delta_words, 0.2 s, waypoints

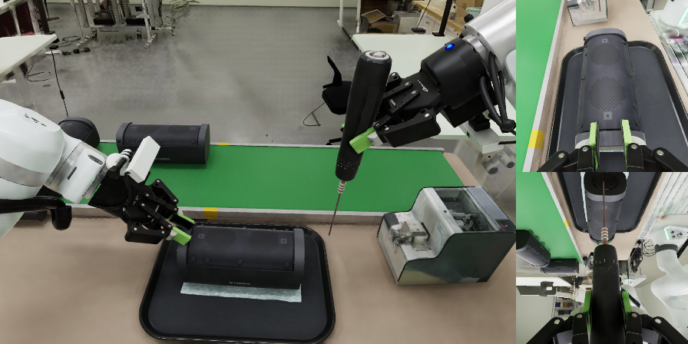R 139 251 406, -77 64 0, 0 0 -100, 37. L -130 461 418, 78 63 -5, -7 0 -100, 30. Camera 576, 1 62 79, 100 -1 0

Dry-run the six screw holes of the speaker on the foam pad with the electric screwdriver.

R left 36 up 5 near 7 tipnear 1 cw 1 close 37 L left 1 down 7 tipleft 1 open 1
